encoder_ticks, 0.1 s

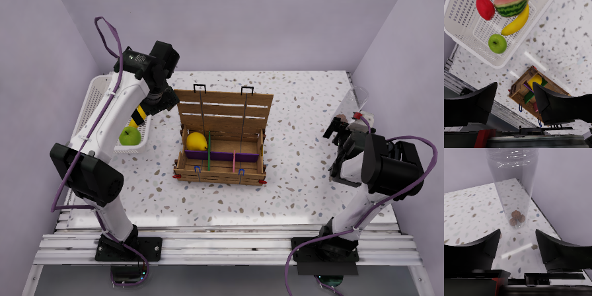R joints -18 108 28 70 2 1, 414 -440 65, 93 -34 -17, -35 -94 -2, 86. L joints -21 105 112 -83 -28 -56, 355 222 234, 38 37 -85, 64 -77 -4, 86. Camera -118 14 850, 50 0 -87, 0 -100 0
1849,3272,2363,2844,2076,2065,86,1807,3237,3327,1100,1725,1405,86

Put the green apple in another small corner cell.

1839,3283,2369,2874,2056,2059,87,1927,3272,3397,1042,1873,1568,87
